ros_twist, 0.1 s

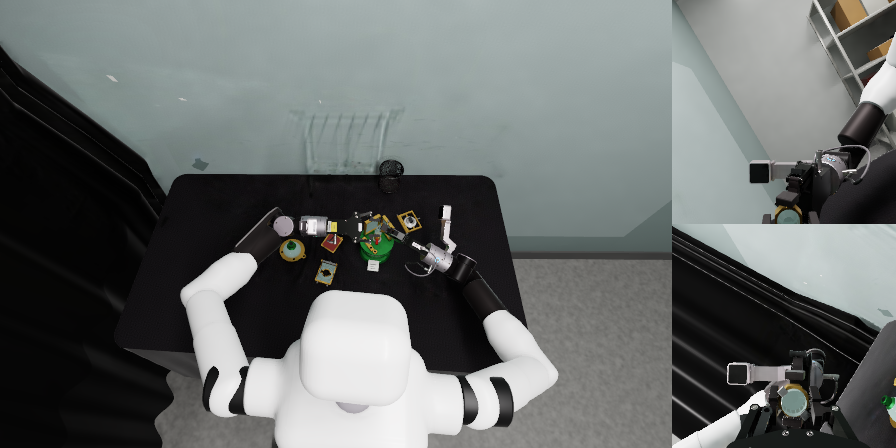R 469 -85 244, 34 88 32, 50 12 -86, 27. L 468 -58 245, -3 -100 8, -87 -1 -50, 36. Camera -100 23 1249, 50 3 -87, 5 -100 0

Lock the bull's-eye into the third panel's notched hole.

right_twist: {linear: {x: 0.000, y: 0.000, z: 0.000}, angular: {x: 0.00, y: 0.00, z: 0.00}}
right_gripper: {position: 0.000}
left_twist: {linear: {x: -0.003, y: -0.017, z: 0.001}, angular: {x: 0.00, y: 0.00, z: 0.00}}
left_gripper: {position: 0.036}
